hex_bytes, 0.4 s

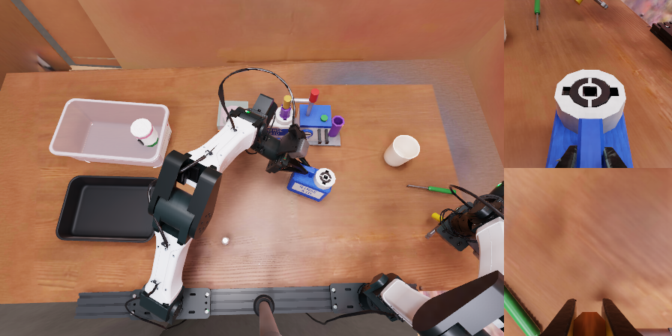R 506 728 108, 31 94 11, -73 31 -61, 15. L 130 688 258, 84 40 -37, -35 -12 -93, 14. Camera 801, -1 94 35, 100 1 0

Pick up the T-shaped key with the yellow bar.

7D2A1F7FE6C1377BBFFFF70B8238527FC8067D3FFD
